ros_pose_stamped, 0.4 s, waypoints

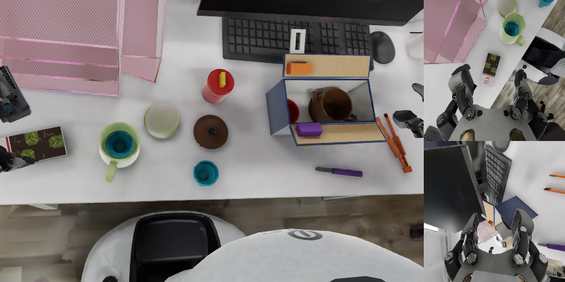R 405 -461 144, 80 30 -52, -53 -5 -85, 75. L 299 351 193, 29 -50 -82, -87 -50 0, 88. Camera 151 189 851, 20 -24 -95, -4 -97 24
right_pose: {position: {x: 0.4046, y: -0.4607, z: 0.1441}, orientation: {x: -0.681, y: 0.545, z: -0.248, w: 0.422}}
right_gripper: {position: 0.0747}
left_pose: {position: {x: 0.2992, y: 0.3509, z: 0.1925}, orientation: {x: 0.825, y: -0.478, z: 0.261, w: 0.151}}
left_gripper: {position: 0.0878}

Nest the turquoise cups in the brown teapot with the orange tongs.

right_pose: {position: {x: 0.3877, y: -0.4776, z: 0.1322}, orientation: {x: -0.582, y: 0.662, z: -0.230, w: 0.412}}
right_gripper: {position: 0.0667}
left_pose: {position: {x: 0.2992, y: 0.3508, z: 0.1927}, orientation: {x: 0.825, y: -0.478, z: 0.262, w: 0.151}}
left_gripper: {position: 0.0881}
